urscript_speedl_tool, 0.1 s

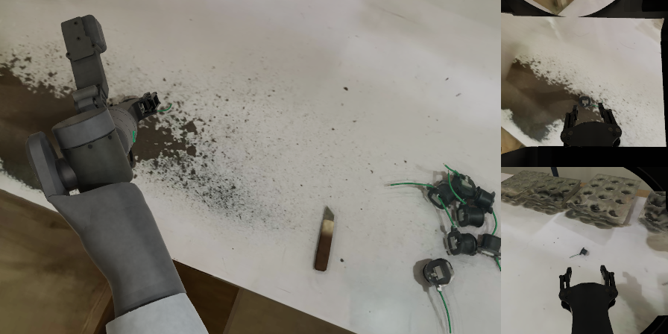R 1001 580 52, -9 60 79, 99 3 10, 72. L -189 687 320, -9 80 59, 96 -9 28, 51. Camera 758, -1 95 31, 100 1 0

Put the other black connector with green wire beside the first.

speedl(in_tool([0.000, 0.000, 0.000, 0.00, 0.00, 0.00]), a=5) # right
rq_move(0) # right
speedl(in_tool([0.007, -0.040, 0.000, 0.13, -0.03, 0.05]), a=5) # left
rq_move(73) # left
